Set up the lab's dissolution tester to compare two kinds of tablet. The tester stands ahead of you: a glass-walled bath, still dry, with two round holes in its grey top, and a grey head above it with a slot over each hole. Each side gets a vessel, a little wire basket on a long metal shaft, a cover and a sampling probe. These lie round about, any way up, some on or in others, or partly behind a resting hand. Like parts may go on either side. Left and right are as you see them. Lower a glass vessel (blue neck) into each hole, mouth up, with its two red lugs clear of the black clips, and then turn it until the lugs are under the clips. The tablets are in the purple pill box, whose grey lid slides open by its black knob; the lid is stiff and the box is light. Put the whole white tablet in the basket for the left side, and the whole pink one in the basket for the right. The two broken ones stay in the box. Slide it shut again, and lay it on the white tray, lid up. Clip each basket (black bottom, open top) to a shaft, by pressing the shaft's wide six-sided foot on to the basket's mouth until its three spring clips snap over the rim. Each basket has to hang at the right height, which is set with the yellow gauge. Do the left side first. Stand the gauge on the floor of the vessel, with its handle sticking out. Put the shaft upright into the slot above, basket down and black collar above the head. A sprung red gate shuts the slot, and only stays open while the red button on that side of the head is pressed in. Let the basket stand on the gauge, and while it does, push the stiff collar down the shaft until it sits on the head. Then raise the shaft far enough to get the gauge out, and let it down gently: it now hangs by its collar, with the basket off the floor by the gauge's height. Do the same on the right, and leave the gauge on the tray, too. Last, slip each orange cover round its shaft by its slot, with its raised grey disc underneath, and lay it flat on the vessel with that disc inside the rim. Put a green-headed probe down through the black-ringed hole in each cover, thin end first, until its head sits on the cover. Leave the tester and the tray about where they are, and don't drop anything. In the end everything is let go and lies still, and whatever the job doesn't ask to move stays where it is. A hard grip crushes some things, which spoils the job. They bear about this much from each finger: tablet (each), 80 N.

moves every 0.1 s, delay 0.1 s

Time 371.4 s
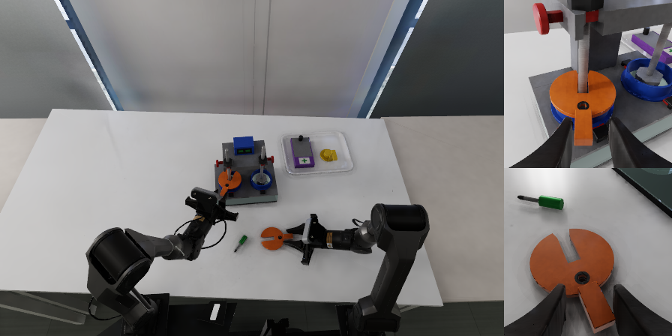C556 R531736342417550524528502596035 L479709369533534588594498466029

R501502503501501499494 L498501500
R501502503501501499491 L498501501
R501502503501501499493
R501501502501501499482
R501501502501501499485
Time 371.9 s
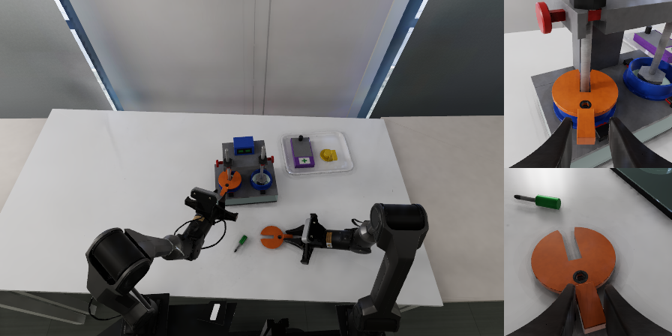C556 R531736342417550525529501596019 L479710369532535588594499466029

R501501501500500499492
R501501500500500500492
R501501500500500500492
R500497499
R500494499
R500491499
R500489499
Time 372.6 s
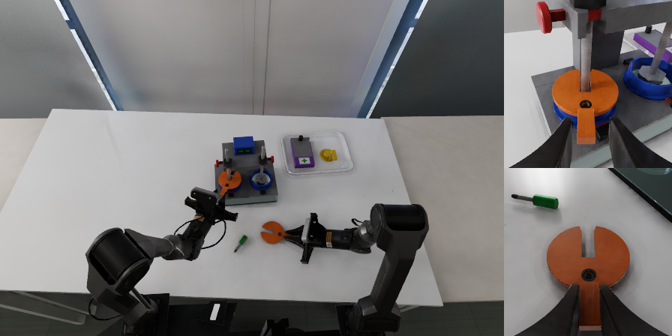C556 R532736343418550526530500595015 L479710369532535588594499466029

R499487498
R499487498
R499489497
R499493497
R499495498
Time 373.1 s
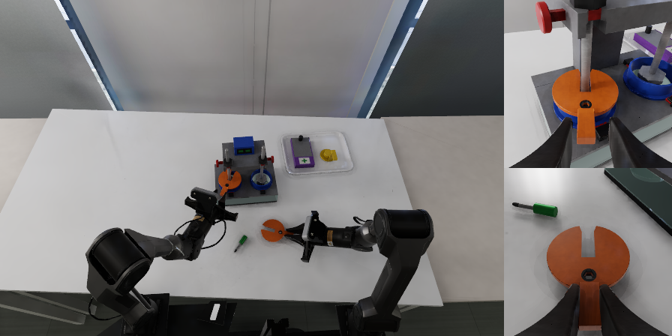C556 R532733343418551526530500595015 L479710369532535588594499466029

R499496498
R499496498
R499496498
R499497498
R500497499
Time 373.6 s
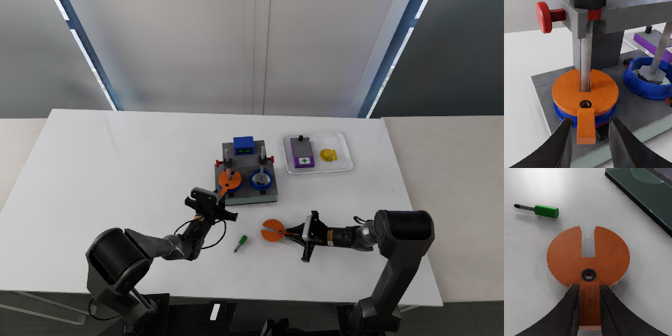C556 R532732343418551526530500595015 L479710369532535588594499466029

R500498499
hold
hold
hold
R502489503501503499490 L492503500495497498500
R504479506503506497490 L484507500491494495500
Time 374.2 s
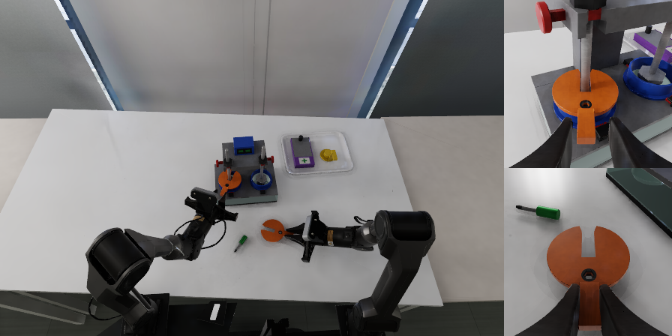C556 R532731343417550526530500596015 L479710369532535588594499466029

R509475513505512495490 L479508499487492493500
R513479519507516493490 L477507498487491492500
R516480523508520493490 L478508495486491491500
R518479525508523494490 L479508494486491491500
R518477525506525496490 L479510493486490491500
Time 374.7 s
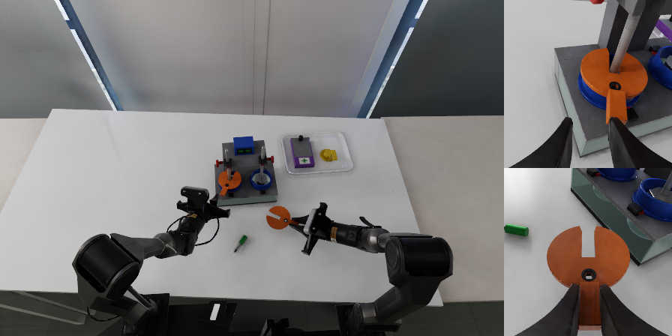C556 R536720349427551545545487588015 L470714369525548584597486479029

R516476525505525499490 L479510492486490492500
R510476524502525503490 L479510490485489491505
R505477524499525506490 L477510489484488490505
R489486521494522509490 L477510488483487489500
R476493521490519511490 L478509487483486488500
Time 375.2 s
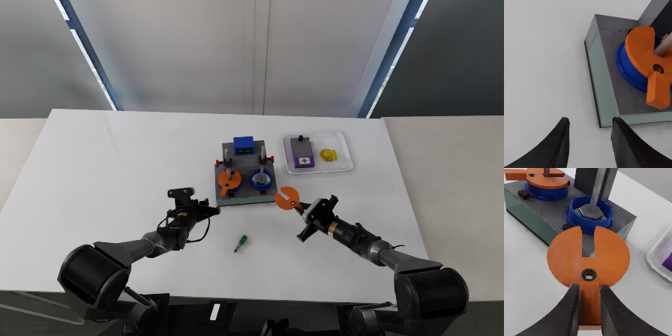C556 R539710357444548568571484569015 L461718365519563575596473498034

R468499522490514510490 L480508487484486489500
R467506522490510508490 L481508487484486489500
R473511523493505504490 L482507487484486490500
R478512523496503502490 L483506486484485489500
R487509517 L484505485485486489500
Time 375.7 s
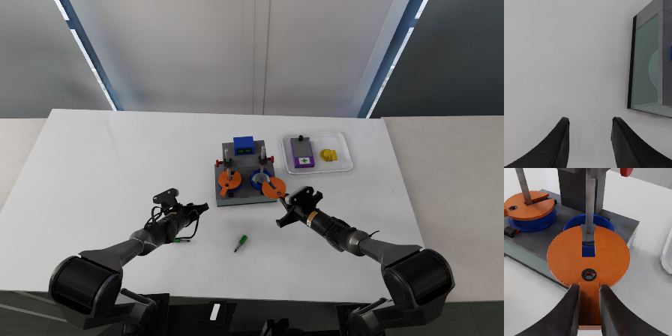C556 R528711365449549571581501558015 L453723360515577562589462525034

R493505509 L485505485485485489500
R496501504 L486505485485485489500
R496499503 L486504485485485490500
R496499503 L487503485485484490500
R496499503 L487503485484484490500
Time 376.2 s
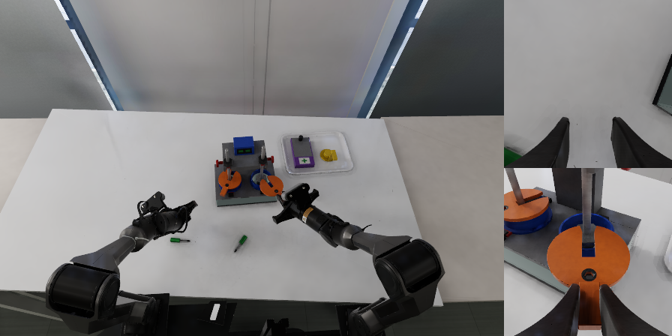C556 R526713368450550571582502557015 L447726354515587546575459552034

R497499503 L488502485484484491500
R499500502 L488502485484484491500
L488503485484484492500
L488503485484484492500
L488504485483484492500
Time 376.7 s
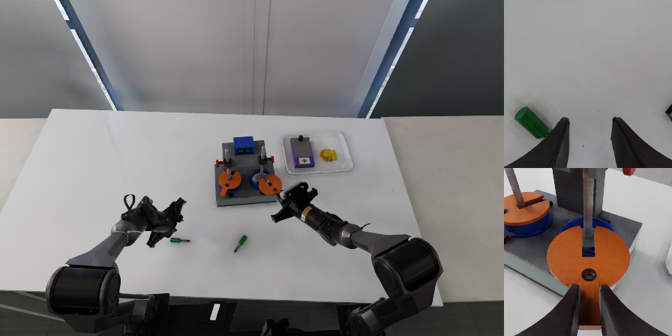C556 R525713369450550571582501557015 L442726348518593531555464575034

L489503485483484491500
L489503485483484491500
L490502486482484492500
L490501486482484492500
L491500485481484491500
